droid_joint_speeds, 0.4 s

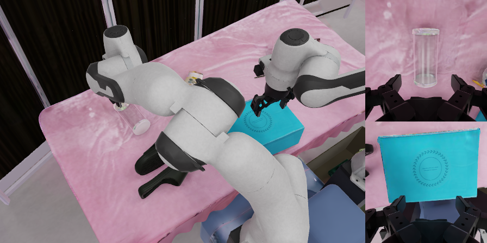R joints 24 -20 21 -148 9 129 3, 295 39 236, 0 -1 -100, -18 -98 1, 85. L joints 53 35 -44 -102 29 125 -56, 630 401 158, 0 0 -100, 13 -99 0, 85. Camera -154 637 1213, 48 -28 -84, -51 -86 0

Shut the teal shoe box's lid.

[0.00, -0.01, -0.01, 0.02, 0.00, -0.03, -0.01, 0.00, 0.00, 0.00, 0.00, 0.00, 0.00, 0.00, 0.00, 0.00]
